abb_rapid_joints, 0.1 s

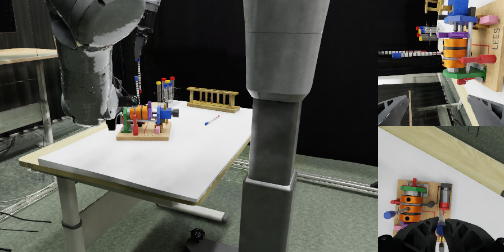R joints -149 55 122 -89 125 41 -2, 500 -202 259, 21 12 -97, 48 -88 -1, 10. L joints 39 -44 9 -82 39 -16 25, 433 7 153, 39 -88 -26, -12 23 -97, 59. Camera -139 736 389, 41 -85 -32, -90 -43 0
T_ROB_R: MoveAbsJ [-148.8,55.3,121.8,-89.0,125.3,41.0,-1.5], vmax, fine, tool0;
T_ROB_R: g_MoveTo 9.6;
T_ROB_L: MoveAbsJ [38.9,-43.5,8.6,-81.5,39.2,-15.9,25.0], vmax, fine, tool0;
T_ROB_L: g_MoveTo 58.9;

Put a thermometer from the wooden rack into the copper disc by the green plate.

T_ROB_R: MoveAbsJ [-149.7,57.0,122.7,-88.7,128.3,40.5,-3.7], vmax, fine, tool0;
T_ROB_R: g_MoveTo 2.9;
T_ROB_L: g_MoveTo 60.3;
